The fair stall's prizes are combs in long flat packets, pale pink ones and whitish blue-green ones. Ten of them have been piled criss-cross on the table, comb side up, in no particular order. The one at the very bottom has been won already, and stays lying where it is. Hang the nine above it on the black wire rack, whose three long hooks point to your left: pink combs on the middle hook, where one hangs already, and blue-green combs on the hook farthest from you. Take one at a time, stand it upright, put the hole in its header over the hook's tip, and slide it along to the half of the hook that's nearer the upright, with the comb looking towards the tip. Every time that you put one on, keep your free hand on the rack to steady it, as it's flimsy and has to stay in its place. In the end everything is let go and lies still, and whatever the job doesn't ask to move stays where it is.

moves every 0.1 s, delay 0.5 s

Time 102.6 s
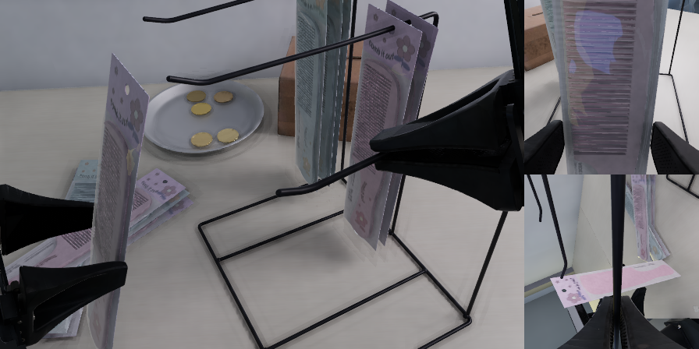C544 R514547298422546542527586456004 L466571304579538548552499415060

L502492506503501500500
L502494505
L500497503
hold
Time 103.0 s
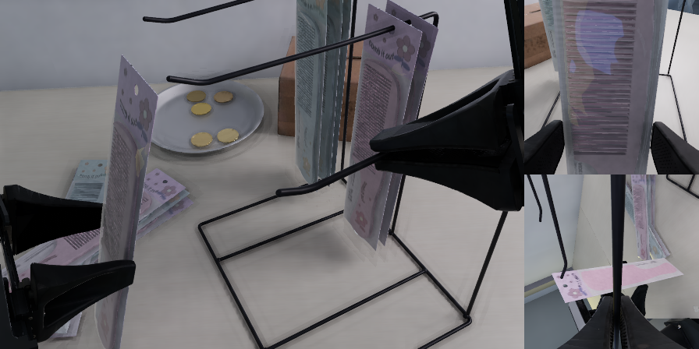C544 R514547298422546542527586456004 L467571304580538547552498414060

hold
hold
L502502500
L503502501
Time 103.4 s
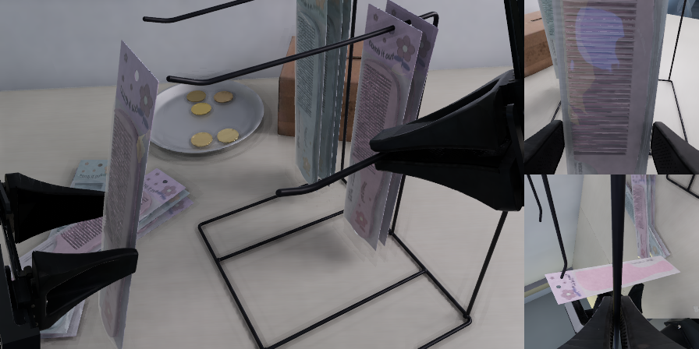C544 R514547298422546542527586456004 L468569306580536548551500414060

L506503502
L506503504
L504503504
L503502504
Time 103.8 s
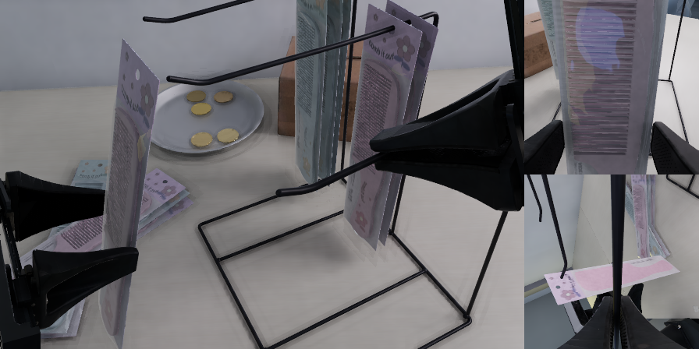C544 R514547298422546542527586456004 L468569306580536548551500414060

L503502504
L503502503
L502501503
L501501502
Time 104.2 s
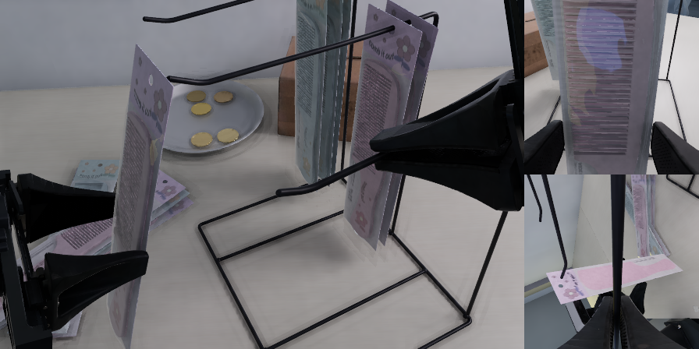C544 R514547298422546542527586456004 L470570306581536547550500413060

hold
hold
hold
L500501502
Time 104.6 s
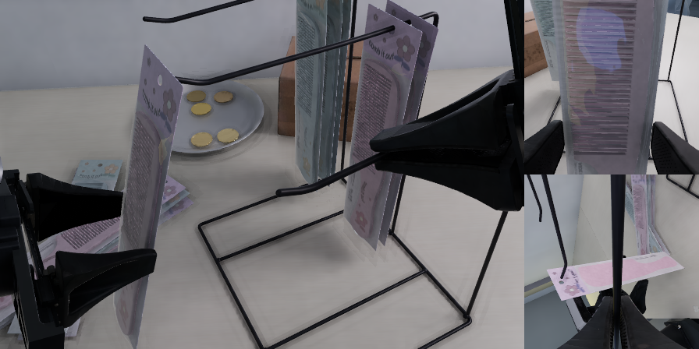C544 R514547298422546542527586456004 L471571306581536547550501413060

L502502502
L503502502
L503501502
L503501502
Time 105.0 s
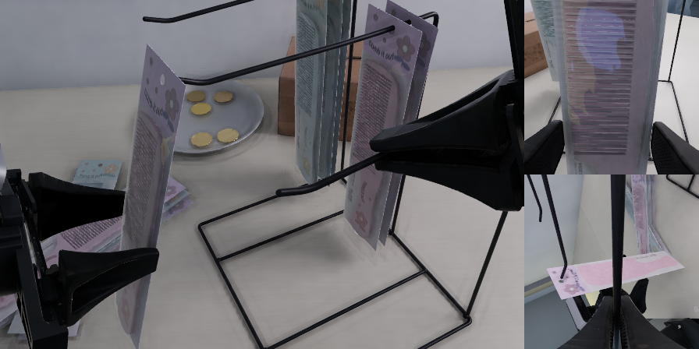C544 R514547298422546542527586456004 L471571307580536547550501414060

L504501502
L505502503
L506503503
L504502502
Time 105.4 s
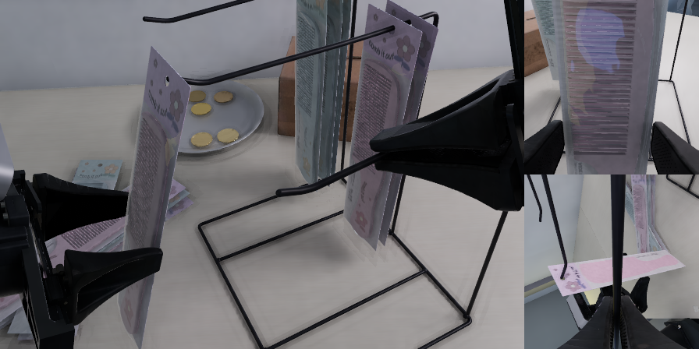C544 R514547298422546542527586456004 L471571307580537547551500414060

L502501501
hold
hold
hold
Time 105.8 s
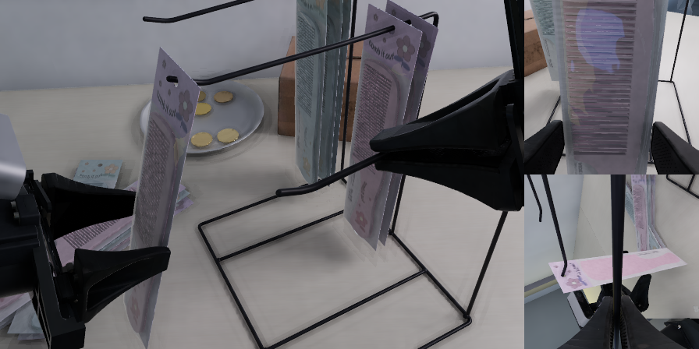C544 R514547298422546542527586456004 L473572308580537547551500414060

L505501502501499498500
L509503504
L512504506502500497500
L513503507503501496500
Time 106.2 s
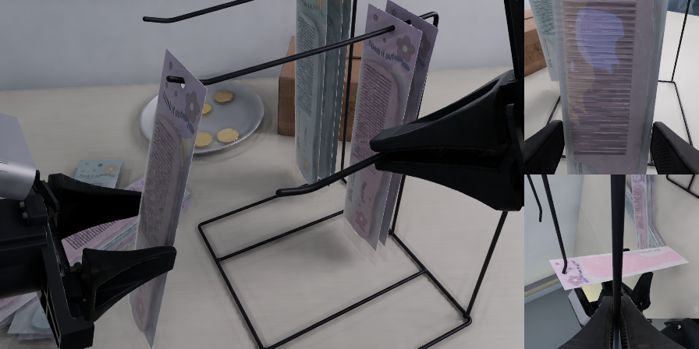C544 R514547298422546542527586456004 L474572308580537548551500414060

L515501508503501495500
L516500508503501495500
L519498510504501494500
L522498511504501494500
L529498515505502493500
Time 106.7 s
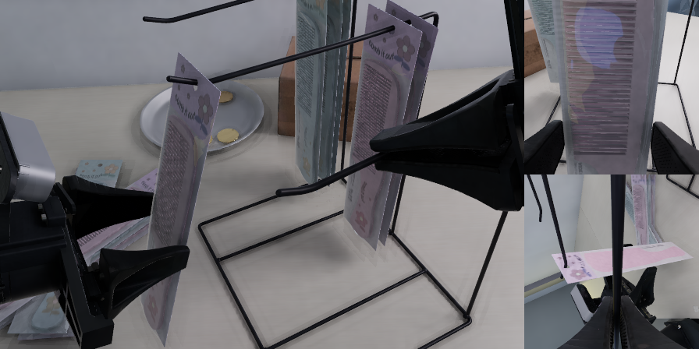C544 R514547298422546542527586456004 L476574310580535548552500414060

L535498518505502492500
L527497514504501493500
L527497514504501493500
L531497516505502493500
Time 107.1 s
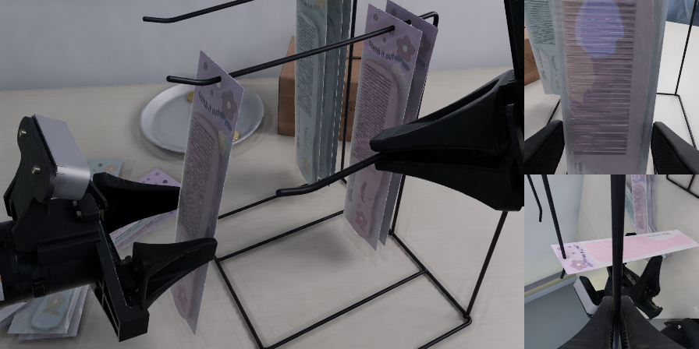C544 R514547298422546542527586456004 L482575313582530549551500414060

L530497515505502493500
L532496516504502493500
L533496516504502493500
L530496515504502493500
